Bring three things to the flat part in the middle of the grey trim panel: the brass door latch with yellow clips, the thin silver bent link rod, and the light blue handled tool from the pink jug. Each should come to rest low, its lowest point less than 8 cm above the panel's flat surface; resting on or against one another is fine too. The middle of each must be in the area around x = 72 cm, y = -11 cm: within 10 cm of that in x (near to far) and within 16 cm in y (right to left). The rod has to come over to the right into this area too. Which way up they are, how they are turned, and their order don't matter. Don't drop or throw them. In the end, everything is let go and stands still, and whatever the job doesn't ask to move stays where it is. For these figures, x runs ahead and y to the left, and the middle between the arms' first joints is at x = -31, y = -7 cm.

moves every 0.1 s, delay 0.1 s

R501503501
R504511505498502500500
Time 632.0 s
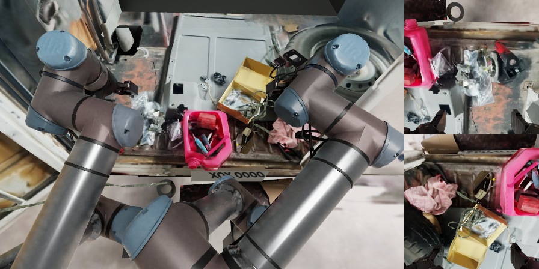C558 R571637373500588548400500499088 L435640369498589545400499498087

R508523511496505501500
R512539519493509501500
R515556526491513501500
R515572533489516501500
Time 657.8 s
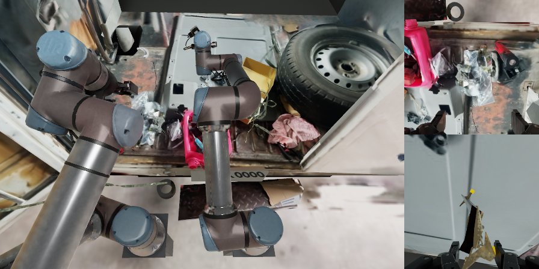C558 R506707526505567574401512496049 L435640369498589545400499498087

R501508495
R502508495
R502509495
R502509495498500500490
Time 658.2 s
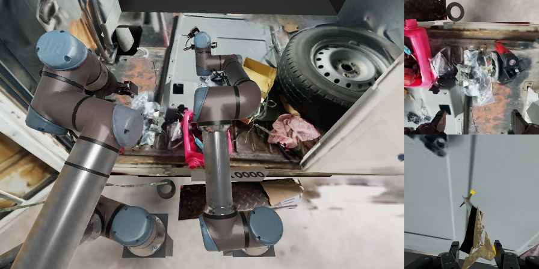C558 R506707525505566575401512496049 L435640369498589545400499498087

R501509496
R501509497
R501509498
R501509498
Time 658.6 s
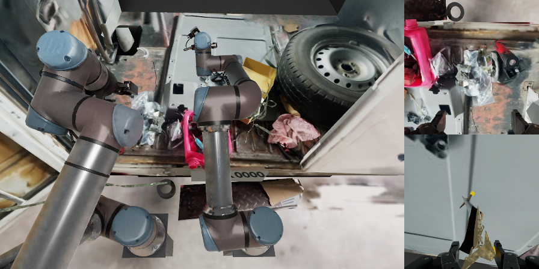C558 R506707524505567574401511496049 L435640369498589545400499498087

R501509498
R501509498
R501509498
R501509498
R501509499
R501509499
R501509499
R501509499
R501509499
R501509499
R500504503
R500499506500500500490
R499495510501500500490
R498491512503500500490
R498492516504500501490
R497495520505500501490
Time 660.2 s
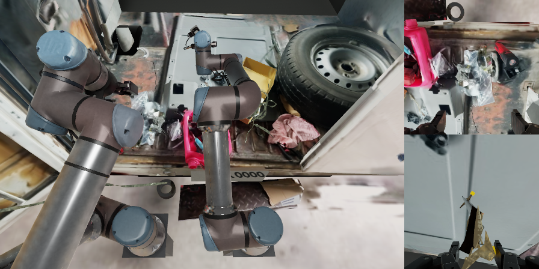C558 R506705526505566575401511496049 L435640369498589545400499498087

R497499522506500501490
R497501524507500501490
R497502524507500501490
R497503523506500501490
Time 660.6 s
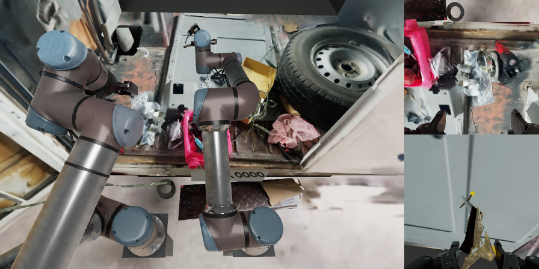C558 R505704532504562578401511497049 L435640369498589545400499498087

R497503521506500501490
R497504518505500501490
R498504516505500501490
R498504515504500501490
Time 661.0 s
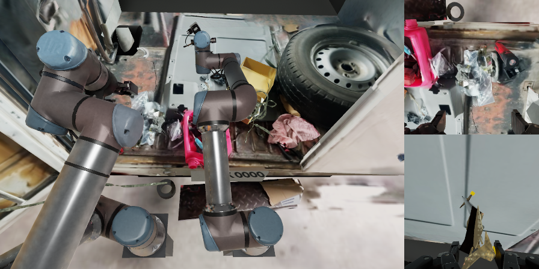C558 R505704536504558581401510497049 L435640369498589545400499498087

R498504514504500501490
R498504513503500501490
R499504512503500501490
R499505510
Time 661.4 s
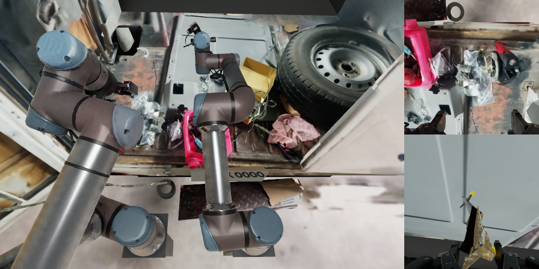C558 R504704540503555583400510498049 L435640369498589545400499498087

R499505509502500501490
R499505508502500500490
R500505508
R500504507502500500490
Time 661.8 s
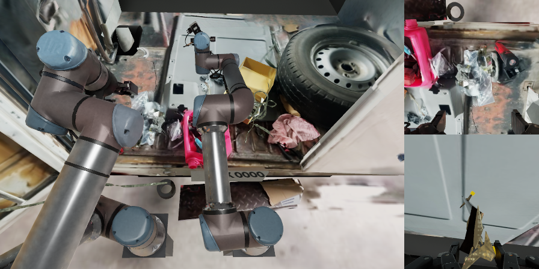C558 R504704542503554584400509498049 L435640369498589545400499498087

R500504507
R500504506
R500504505502500500490
R500505505
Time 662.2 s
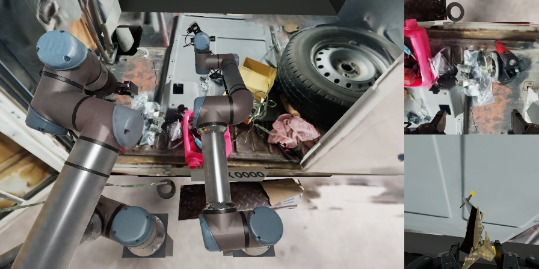C558 R504704543503552585400509498049 L435640369498589545400499498087

R500505505
R500504505
R500504505
R500504504501500500490
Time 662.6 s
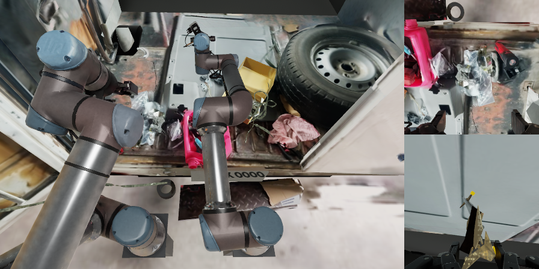C558 R504704544503551586400509498049 L435640369498589545400499498087

R500504504
R500504504
R500504504
R500504504501500501490
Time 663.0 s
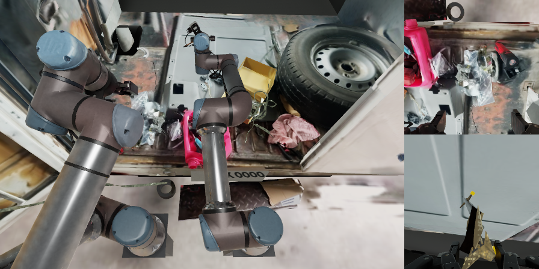C558 R504704545503551586400509498049 L435640369498589545400499498087

R500505503
R500504502
R501504502
R501503501
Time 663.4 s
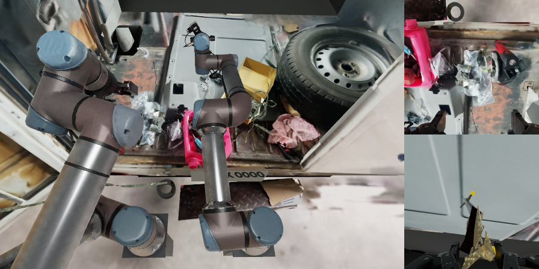C558 R503705546502550586400508498049 L435640369498589545400499498087

R501503501
R501503500
hold
hold
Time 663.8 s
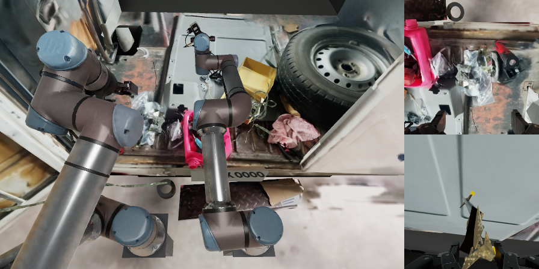C558 R504705546502550587400508498049 L435640369498589545400499498087

hold
hold
hold
hold
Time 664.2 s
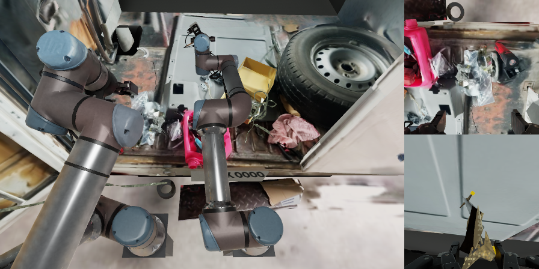C558 R504706546502550586400508498049 L435640369498589545400499498087

R500498500
R500497500
R500497500
R500495498499495493490
R500493496499491487490
R500496494498486481490
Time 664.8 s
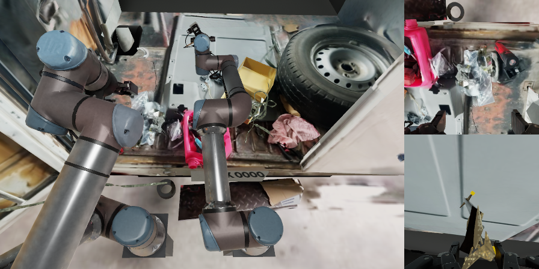C558 R504705546502550586401511496049 L435640369498589545400499498087

R500500493497483477490
R500503492497481475490
R500506492497480474490
R500508491498480474490
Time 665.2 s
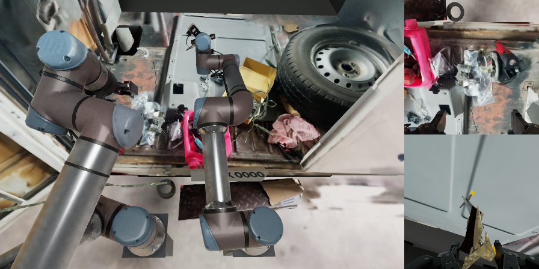C558 R504705544500552585406529482049 L435640369498589545400499498087

R500509491498480474490
R500510491498480474490
R500511491498479474490
R500510491498479474490
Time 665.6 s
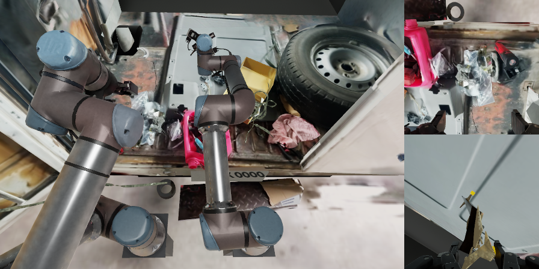C558 R504707542497555584419548466049 L435640369498589545400499498087

R500509491498479474490
R501508491499479474490
R501507491499478475490
R501507491499478475490
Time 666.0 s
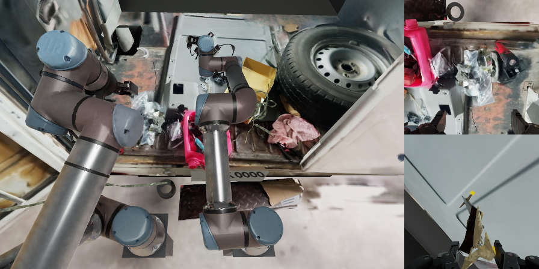C558 R504709540495557582438563453049 L435640369498589545400499498087

R500508492499478475490
R500508492500478475490
R500508491500478475490
R500509491500478475490
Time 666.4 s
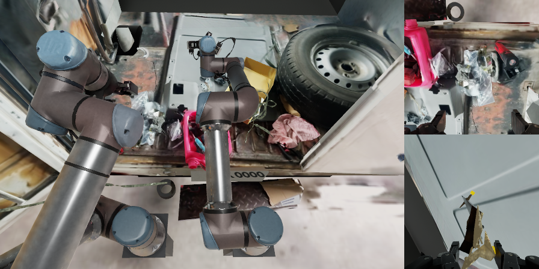C558 R504711538492559580462573443049 L435640369498589545400499498087

R500508491500477476490
R500509491500477476490
R500509491501477476490
R501509491501477476490
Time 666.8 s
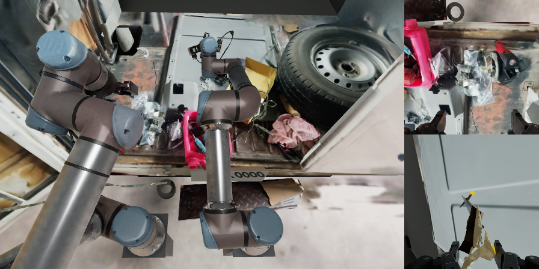C558 R503713536489561579489578438049 L435640369498589545400499498087

R501509491501477476490
R501509491502477476490
R500509491502477476490
R500510491503477477490
